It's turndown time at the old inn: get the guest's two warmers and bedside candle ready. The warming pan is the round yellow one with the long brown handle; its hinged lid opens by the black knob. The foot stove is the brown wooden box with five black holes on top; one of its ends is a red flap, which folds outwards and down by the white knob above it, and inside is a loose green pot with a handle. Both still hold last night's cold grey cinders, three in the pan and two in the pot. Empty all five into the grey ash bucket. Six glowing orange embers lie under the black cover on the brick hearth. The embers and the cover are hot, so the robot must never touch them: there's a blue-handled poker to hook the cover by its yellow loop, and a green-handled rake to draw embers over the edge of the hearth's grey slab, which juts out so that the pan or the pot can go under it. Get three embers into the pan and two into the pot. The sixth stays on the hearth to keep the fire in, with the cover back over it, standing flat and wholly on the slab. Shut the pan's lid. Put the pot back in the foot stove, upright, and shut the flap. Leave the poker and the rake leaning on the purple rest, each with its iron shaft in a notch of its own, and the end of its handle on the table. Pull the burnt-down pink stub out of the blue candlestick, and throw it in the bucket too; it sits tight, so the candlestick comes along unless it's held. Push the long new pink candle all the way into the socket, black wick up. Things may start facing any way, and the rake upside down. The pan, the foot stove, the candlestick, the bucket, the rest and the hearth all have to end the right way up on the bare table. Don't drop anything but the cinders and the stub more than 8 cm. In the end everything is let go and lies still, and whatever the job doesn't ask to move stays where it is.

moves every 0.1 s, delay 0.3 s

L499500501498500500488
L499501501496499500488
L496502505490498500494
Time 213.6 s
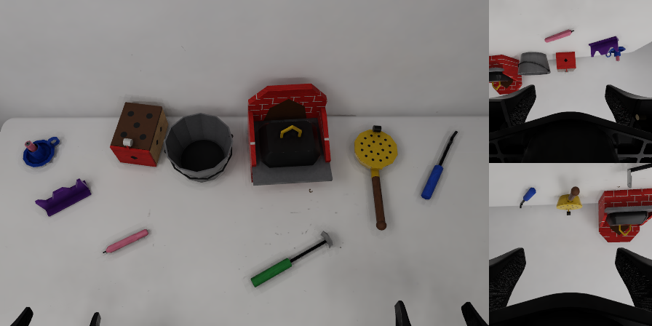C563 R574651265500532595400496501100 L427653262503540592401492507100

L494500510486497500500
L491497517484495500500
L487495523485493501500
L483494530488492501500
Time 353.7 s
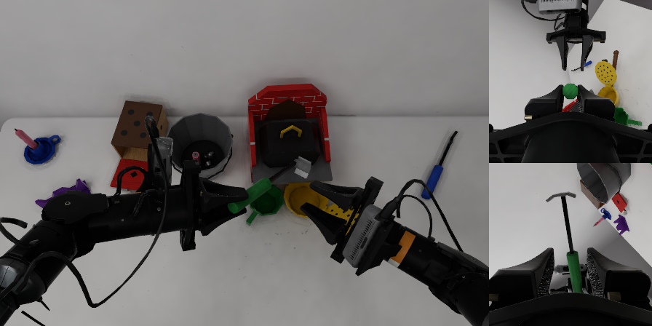C563 R527633305424518563469575441036 L499624298593529523487584448019

R541517519490524507500
R541519518490524507500
R541520518491524508500
R541523518491524508500
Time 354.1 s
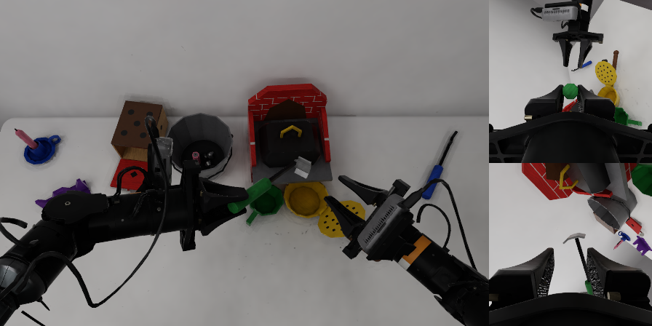C563 R539638310441521578449565444036 L499624298593529523487584448019

R541526518491524508500
R541527517491524508500
R541527517491524509500
R541528516492524509500
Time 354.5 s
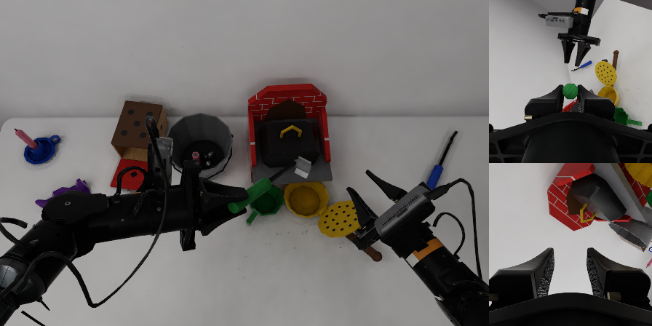C563 R552642315460523589429554454036 L499624298593529523487584448019

R541529515492524510500
R540529515493523510500
R539527515495523510500
R539524517497523510500
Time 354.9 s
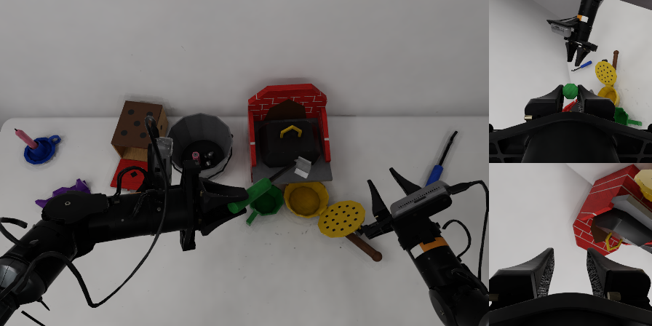C563 R564650320482528594414542471036 L499624298593529523487584448019

R539523518499523510500
R538523518500522511500
R537524517500522511500
R538524517500522512500
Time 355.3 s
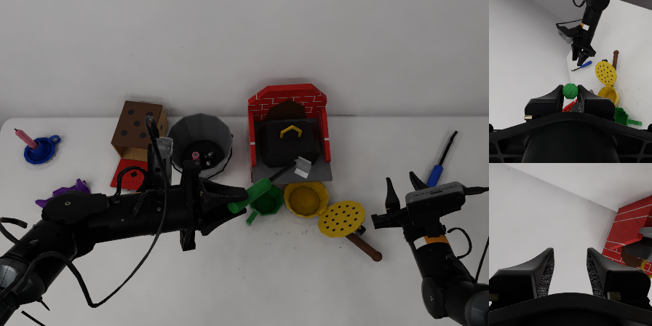C563 R577659324502532595405530492036 L499624298593529523487584448019

R539524516501523511500
R539525516502523511500
R537525515503522511500
R533523513503519510500
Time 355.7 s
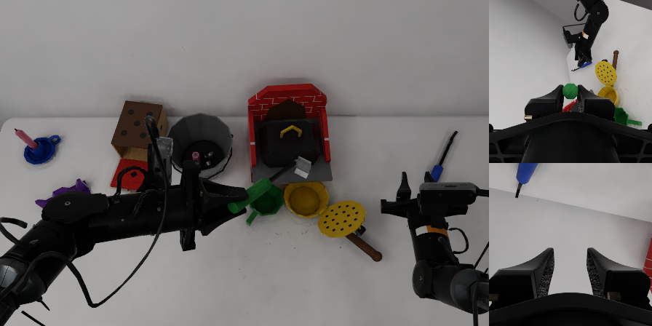C563 R588666328521534592403518515036 L499624298593529523487584448019

R526519510502516507500
R522515508502513506500
R518513507502511504500
R515512506502509504500
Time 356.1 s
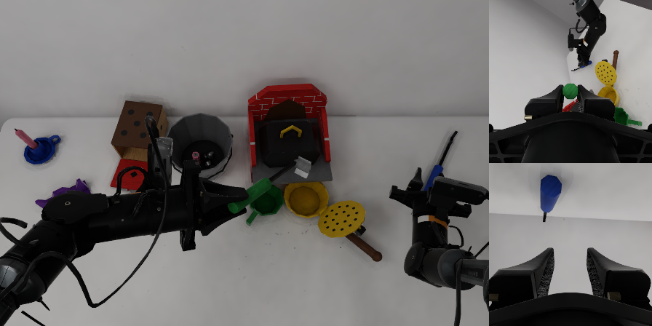C563 R599674332537535586407507537036 L499624298593529523487584448019

R512511506501507503500
R511509505501506502500
R510508504501506502500
R507507503500504501500
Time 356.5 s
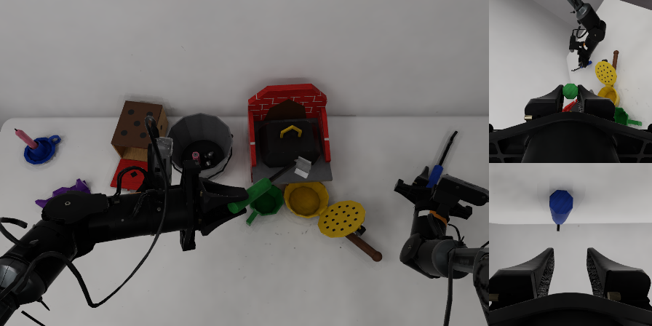C563 R603677334544535583411502546036 L499624298593529523487584448019

R507507503500504501500
R507508504500504501500
R507508503500504502500
R506507502500503501500
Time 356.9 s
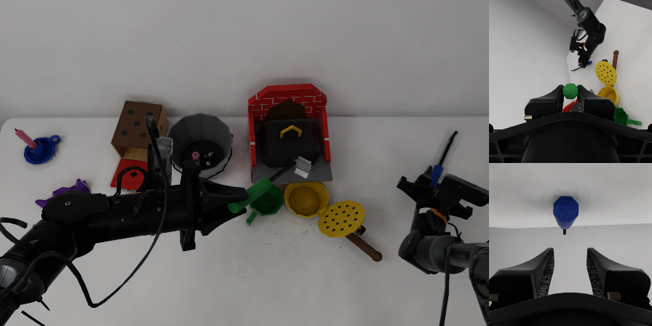C563 R605678335547535581414500550036 L499624298593529523487584448019

R504506501
R502505501
R502504502
R501503502
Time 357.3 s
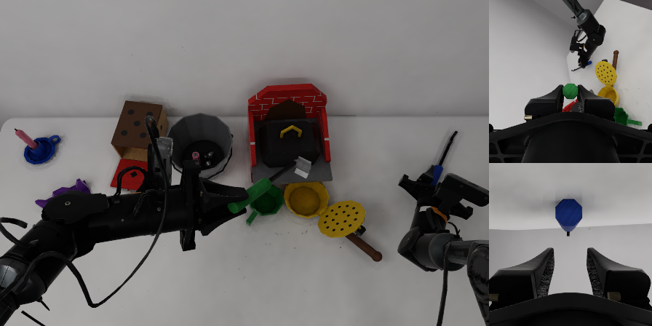C563 R607679335549535580415498553036 L499624298593529523487584448019

R501503501
R500502500
hold
hold
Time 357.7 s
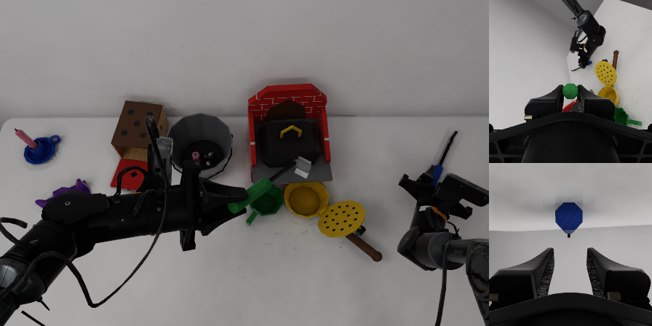C563 R607680335549535580415498553036 L499624298593529523487584448019

hold
hold
R500503502
R501505503
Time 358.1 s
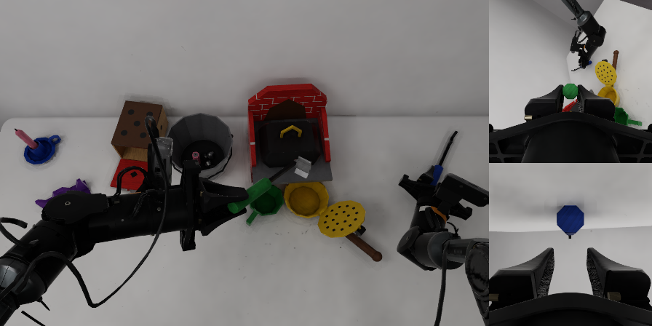C563 R607680335549536579415498553036 L499624298593529523487584448019

R503512507
R506518510500501500500
R507519510
R507518509
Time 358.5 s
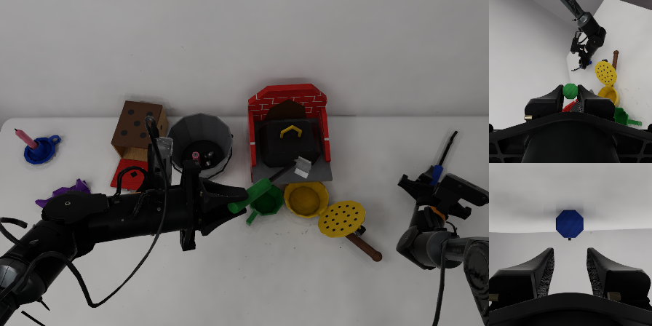C563 R607682336549536579415499553036 L499624298593529523487584448019

R505511507
R503506505
R501502503
R501500502
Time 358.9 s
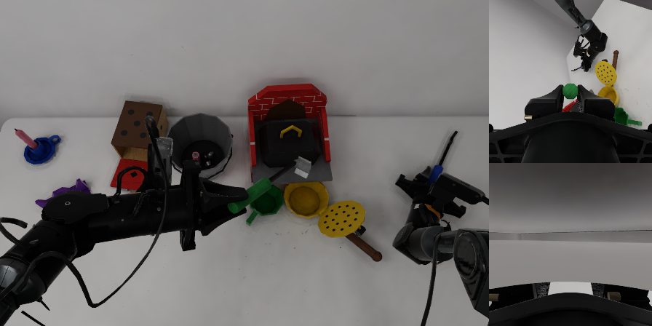C563 R610689339551537578416500555036 L499624298593529523487584448019

R500499502
R500498501
R500499501501500501464
R500499501501500501464
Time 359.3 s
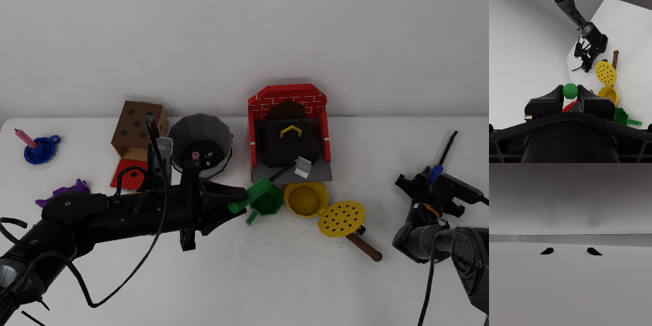C563 R610690339551536578416500555036 L499624298593529523487584448019

R500499501501500500479
R500499501501499500482
R500499501501499500482
R500499501500500500482
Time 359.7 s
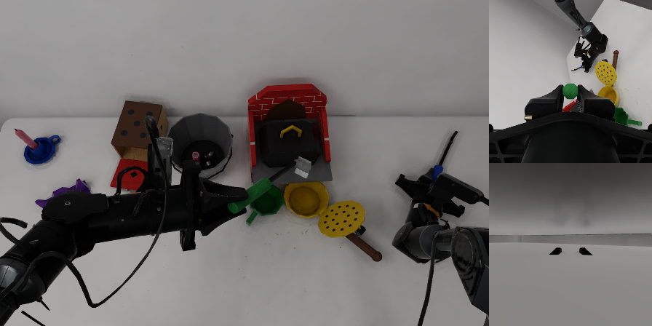C563 R610690339551536578416499555019 L499624298593529523487584448019

R500495500
R500491500
R500479500
R500467499
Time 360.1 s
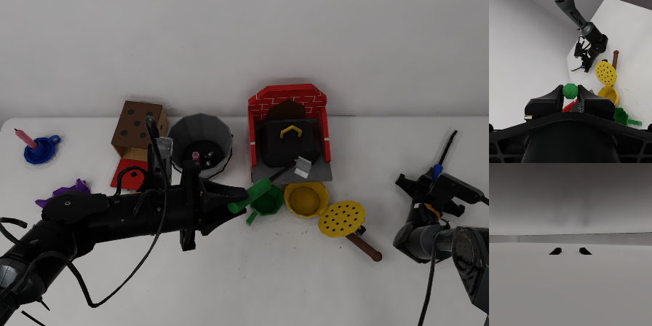C563 R610689340550536579416498554019 L499624298593529523487584448019

R500468498
R500477497
R500489496
R500496496
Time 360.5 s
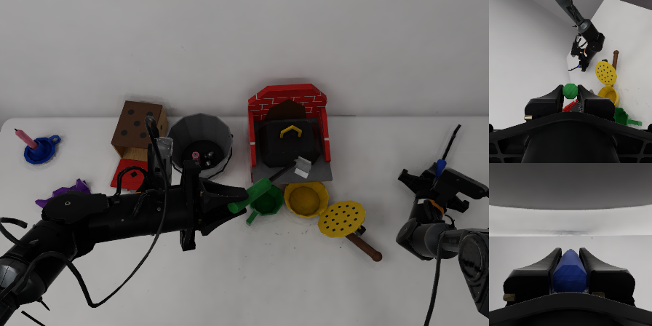C563 R610682341550535579416498554019 L499624298593529523487584448019

R500498496
R500498496
R500498497
R500498497
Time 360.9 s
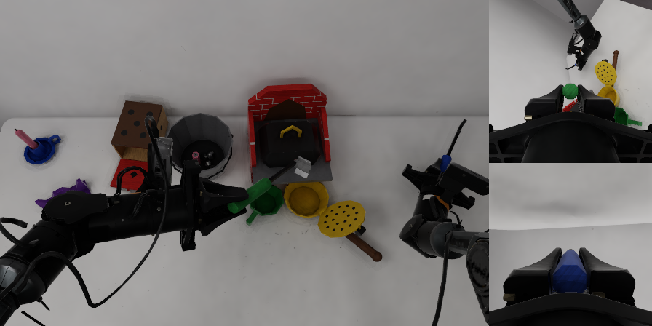C563 R610679341550535579416498554019 L499624298593529523487584448019

R500498498
hold
hold
hold
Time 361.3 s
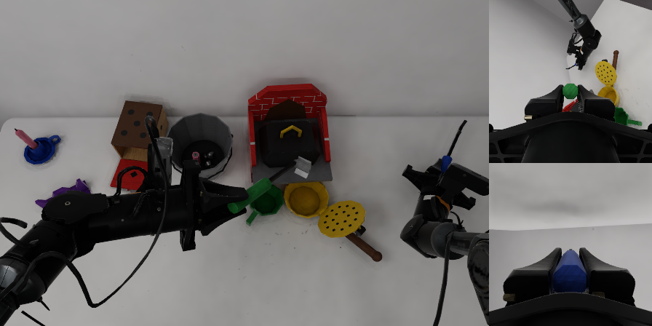C563 R610679340550536579416499555019 L499624298593529523487584448019

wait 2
R496498499
R494496498500499500490
R485490494500497500490
R476485492499496499490
R468481489499495499490
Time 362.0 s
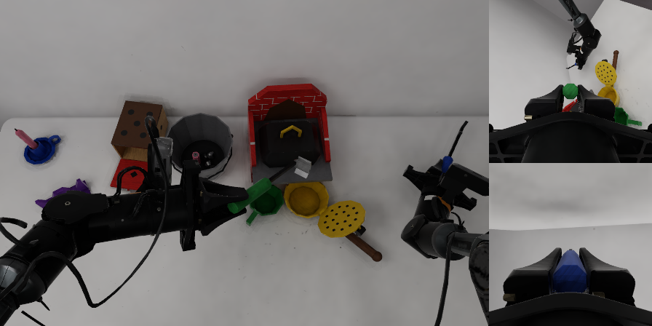C563 R610678339551536578416499555019 L499624298593529523487584448019

R465480488498494499490
R465480487498494500490
R465481486498494500490
R464482486498493500490
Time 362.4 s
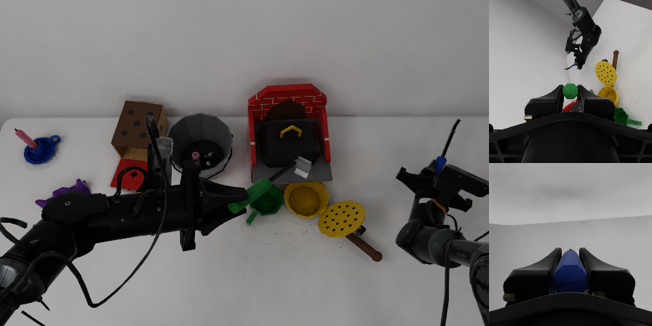C563 R601672336547536580414500550019 L499624298593529523487584448019

R464483485499493499490
R463484485499493500490
R463485485499493500490
R463486485498492500490
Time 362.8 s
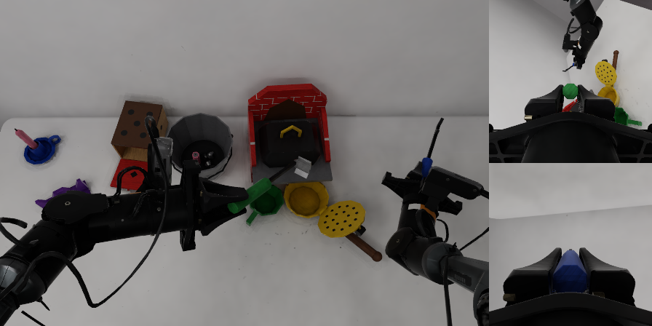C563 R589666331541538583410501544019 L499624298593529523487584448019

R462487485498492500490
R461488485498491501490
R461489484498491501490
R461491484498491501490
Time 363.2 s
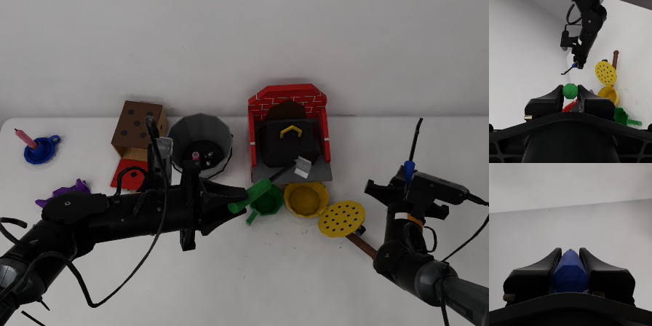C563 R577660327533539586407501536019 L499624298593529523487584448019

R461492484498491501490
R460494484498490501490
R460496484497490501490
R459498485497490501490
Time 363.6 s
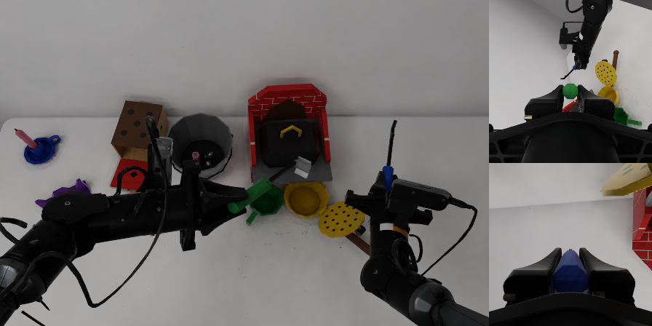C563 R564656322524540588403500526019 L499624298593529523487584448019

R459498485496490501490
R458499485496490501490
R458500485496489501490
R459500488497490501490
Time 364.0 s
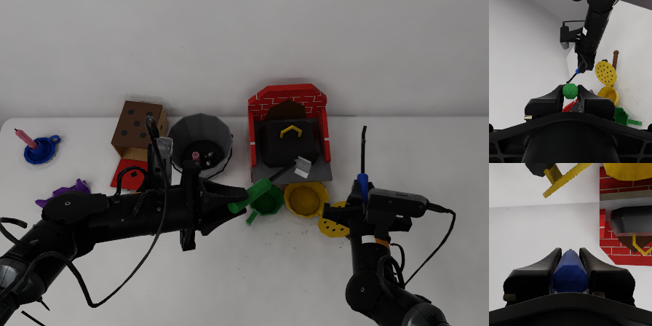C563 R551654316513543589401500515019 L499624298593529523487584448019

R462499491497491501490
R468499493498493501490
R474500495498494501490
R478500496498495501490
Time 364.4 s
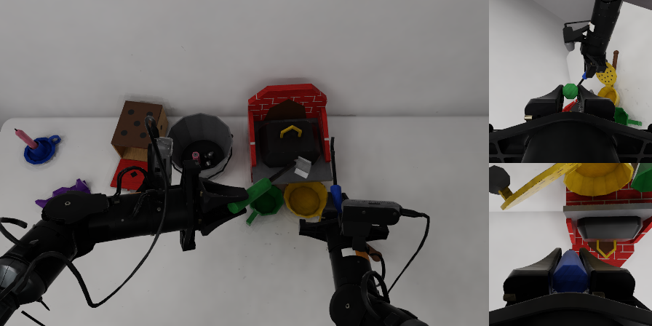C563 R539655311503547588400500504019 L499624298593529523487584448019

R481501497499496501490
R483501498499497500490
R485501499499497500490
R486502500
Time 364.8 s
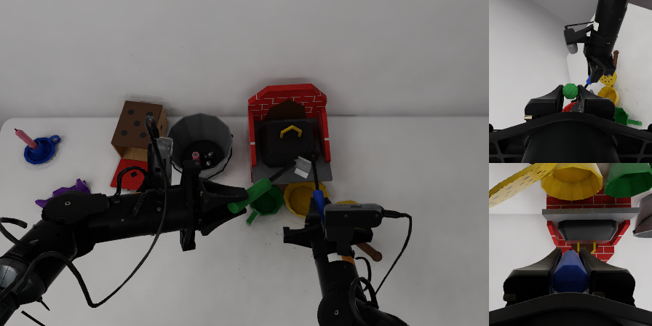C563 R532655309498549587400499498019 L499624298593529523487584448019

R489503500
R489504500499498500490
R489504500498498500490
R490504500
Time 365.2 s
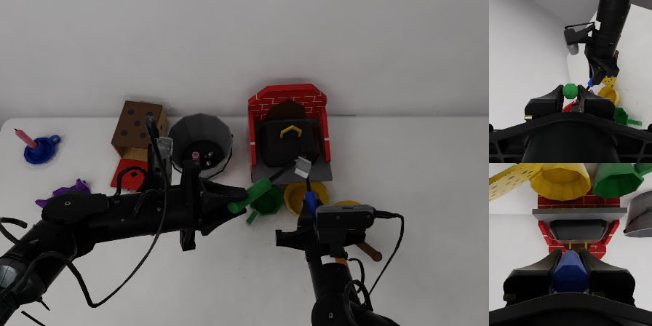C563 R529655308496549587400498496019 L499624298593529523487584448019

R491504501
R493504501
R494504502
R495504501
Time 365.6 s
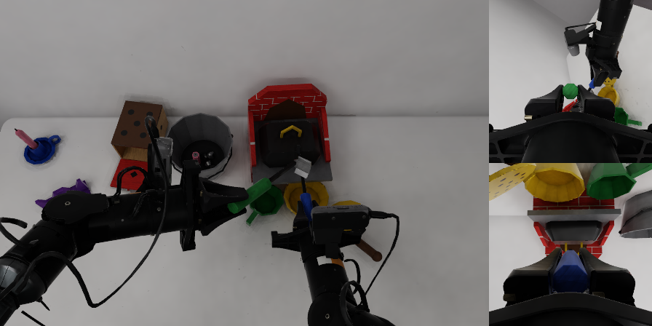C563 R527655308495550586400498496019 L499624298593529523487584448019

R495504502
R496503501
R497501501
hold
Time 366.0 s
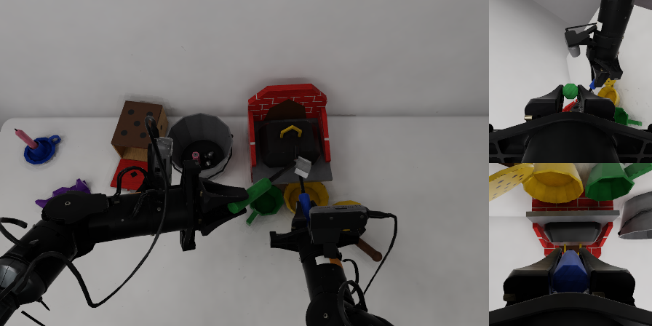C563 R527655308495551586400498495019 L499624298593529523487584448019

hold
hold
hold
R500500502
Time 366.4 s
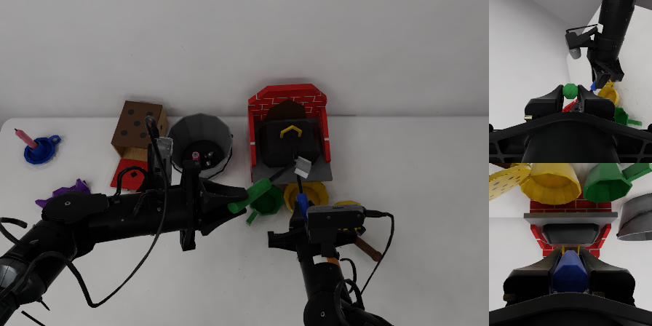C563 R526656308495551586400498495019 L499624298593529523487584448019

R500500504
R499500512501499500490
R499501519
R500500524
R501499526
R501496525
R502495523502500499490
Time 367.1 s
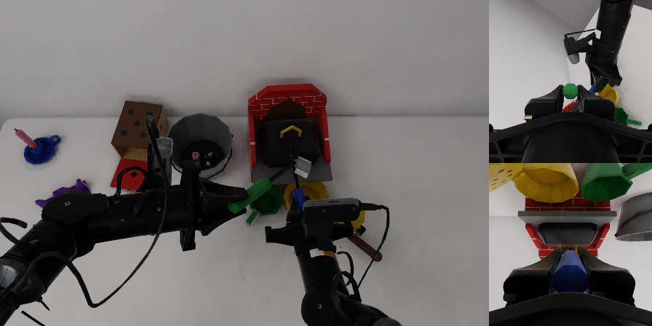C563 R525656313493551586400498493019 L499624298593529523487584448018

R502492517506500499490
R503489511510500499490
R503480506511501501490
R505473502511502501490
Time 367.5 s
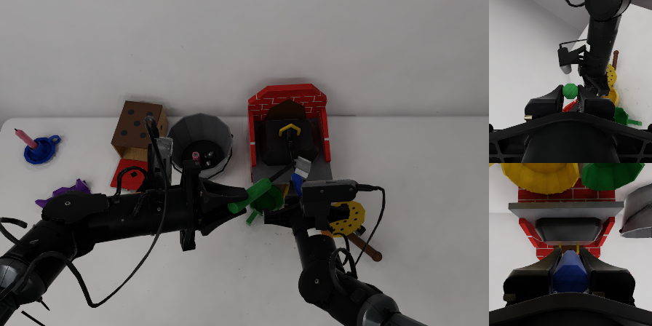C563 R524656320493550586400499493019 L499624298593529523487584448018

R505468498509502500490
R505463496508501500490
R506469496506501500490
R506476497504502500490
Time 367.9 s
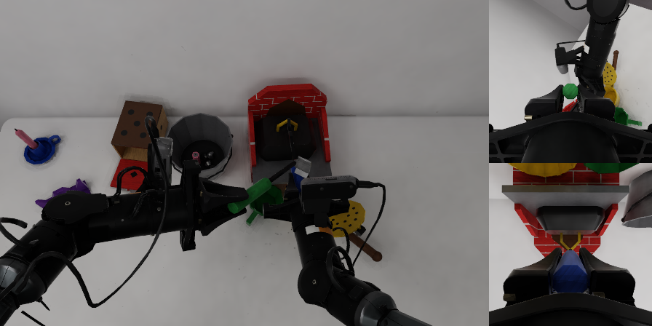C563 R524651321493541591400498493019 L499624298593529523487584448018

R504482498503501501490 L500503501
R503484499503501501490 L499505502
R503485500504501502490 L499505503
R503485500504501501490 L499504502
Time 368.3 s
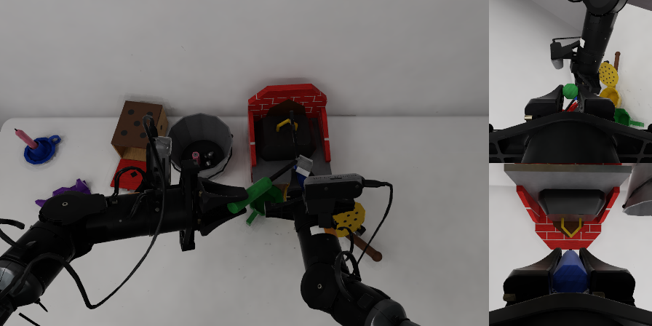C563 R525646320493540591400500493019 L499622297593528523488585449018

R503485500504501502490 L500504502
R503485500504501501490 L499504502
R502486501504501501490 L499504502
R501488501503501501490 L499504502
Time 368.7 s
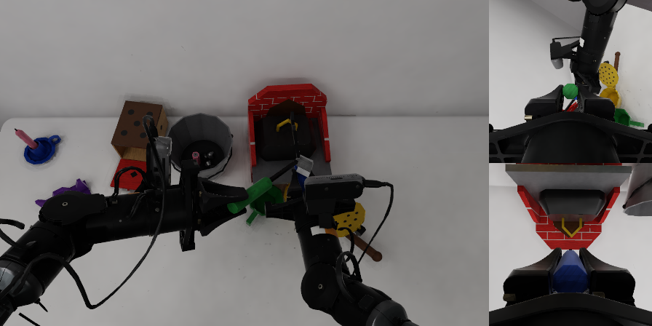C563 R525646320493540591400500493019 L499622297593528523488585449018

R501490502503501501490 L500505501
R500492501 L499505501
R500494501 L499506500
R500494501 L499506500
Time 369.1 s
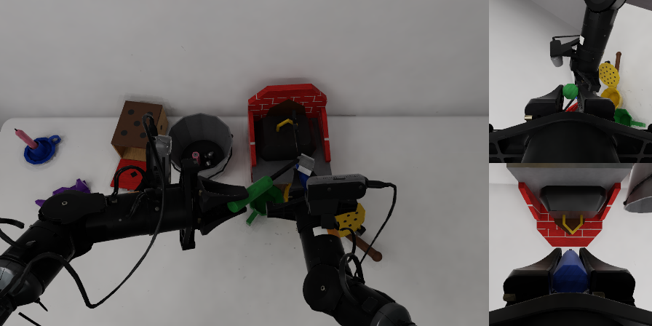C563 R525644320493539592400499493019 L499621298593527523488585449018

R499495501 L500506500
R499496501 L500506500
R499497501 L500506499
R499498501 L500506499
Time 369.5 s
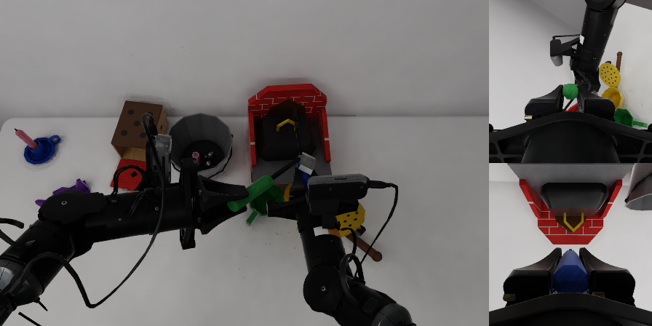C563 R526644320494538592400499494019 L499621298593527524488586450018

R503499501 L500506500
R506501502 L500505499
R518504503 L500506499
R529507504 L500506499
R541508505 L500506499
R552508506500503499490 L499505499
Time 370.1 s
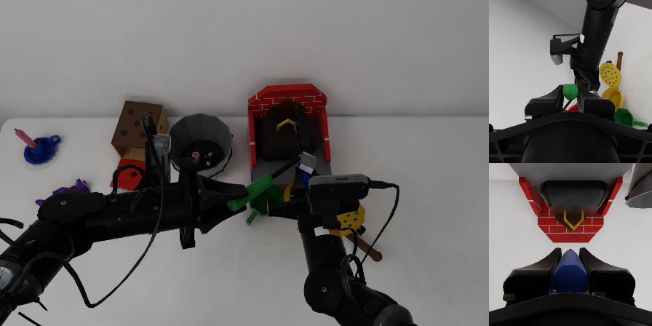C563 R526643320493537593400498493019 L499621298593526524489586450018

R563505508500506500490 L499504499
R571502511500509500490 L497503498
R578501512500512501490 L497501497
R581500512499514502490 L497500495
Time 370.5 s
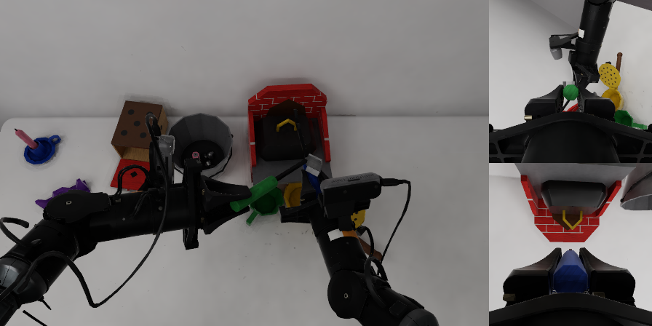C563 R530643319482536592402501481019 L500623299593527524489585449019

R559507503497506501490 L500495494
R548523498492501499490 L502485497504502497490
R546537496489500499490 L502484498504501496490
R545544495488501499490 L502485498504501496490
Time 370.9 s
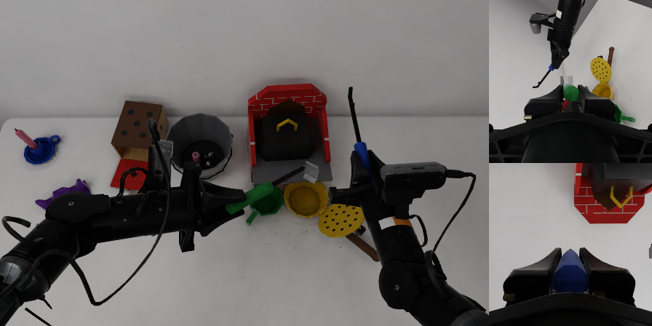C563 R553633325493526596400498493019 L498628298592533524485582445019

R542552495488501499490 L502487499503501497490
R539559495489502500490 L502492500
R535566495489502501490 L501495500
R532569495489502501490 L501497501
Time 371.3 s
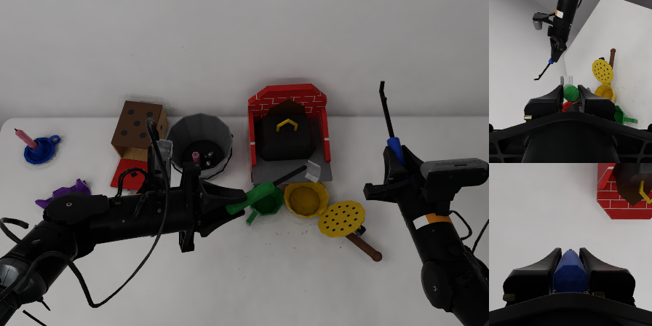C563 R566635325492526596400500492019 L499625298593530523486584447019

R529569494489503501490 L500498501
R526565493490503501490
R522558492490503502490
R519553491490503501490
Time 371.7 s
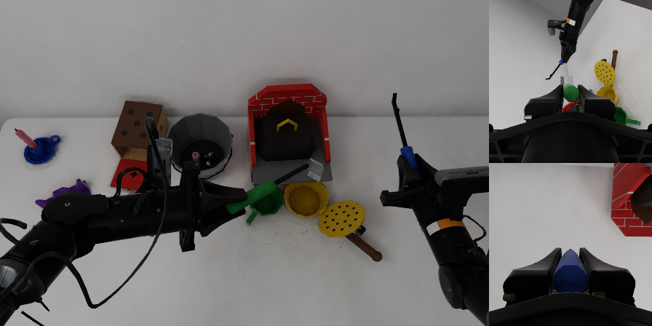C563 R575647327491527596400500491019 L499624298593529523487584448019

R516549490490504501490
R515547489490504501490
R514544488490504501490
R514542488490504501490
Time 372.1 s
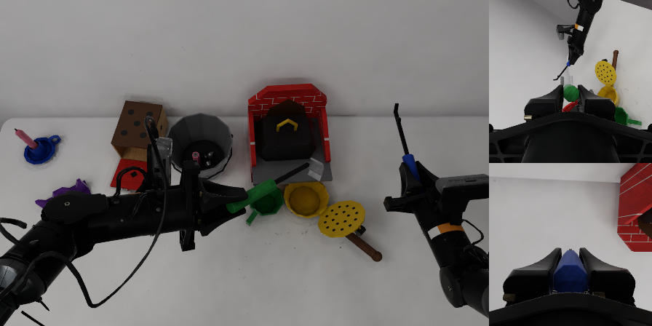C563 R578655328491527596400499490019 L499624298593529523487584448019

R513541488489504500490
R512539488489504500490
R512539488489504500490
R512539488489504500490
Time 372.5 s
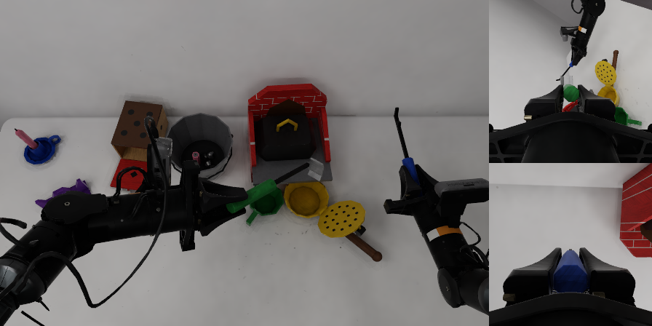C563 R580658328491526596400499491019 L499624298593529523487584448019

R512538487490504500490
R511535487490504501490
R510533487490504501490
R510533487489503501490
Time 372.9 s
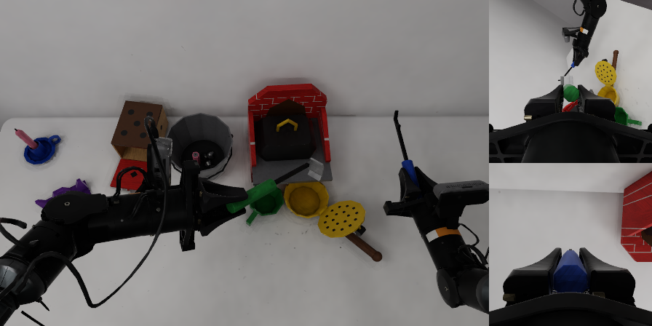C563 R580660328491527596400499491019 L499624298593529523487584448019

R510533487489503501490
R509533487489504501490
R507527489490503501490
R505518493493503500490
